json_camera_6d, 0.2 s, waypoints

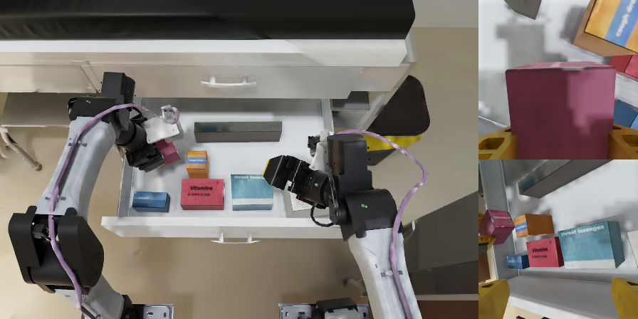R 93 36 739, -51 -14 85, 77 36 53, 74. L -200 -22 855, 26 24 93, 39 86 -33, 47. Camera 920, 1 -36 -93
{"right": {"position": [0.093, 0.036, 0.739], "rotation": [0.376, -0.924, 0.071, 0.773, 0.355, 0.525], "gripper": 0.074}, "left": {"position": [-0.200, -0.022, 0.855], "rotation": [0.884, -0.450, -0.128, 0.390, 0.859, -0.332], "gripper": 0.047}}

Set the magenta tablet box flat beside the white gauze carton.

{"right": {"position": [0.063, 0.029, 0.749], "rotation": [0.345, -0.927, 0.146, 0.714, 0.360, 0.600], "gripper": 0.074}, "left": {"position": [-0.178, -0.041, 0.788], "rotation": [0.846, -0.415, -0.335, 0.331, 0.901, -0.282], "gripper": 0.003}}
